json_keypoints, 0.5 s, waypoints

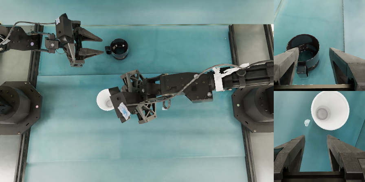R -5 43 164, 1 50 -86, 90 36 22, 30. L 202 135 142, 15 -88 -44, -99 -13 -8, 40. Camera -146 17 821, 26 -2 -97, -1 -100 2
{"right": {"points": [-6.6, -17.3, 267.4, -27.9, 33.9, 158.1, 17.3, 52.1, 169.3]}, "left": {"points": [184.2, 240.9, 195.2, 172.5, 131.0, 139.7, 231.9, 138.7, 144.4]}}

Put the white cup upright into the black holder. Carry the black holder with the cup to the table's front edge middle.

{"right": {"points": [-15.4, 24.0, 243.2, -34.8, 57.4, 126.9, 8.4, 80.1, 136.8]}, "left": {"points": [218.4, 256.6, 170.8, 201.0, 150.2, 110.2, 260.8, 157.2, 110.5]}}
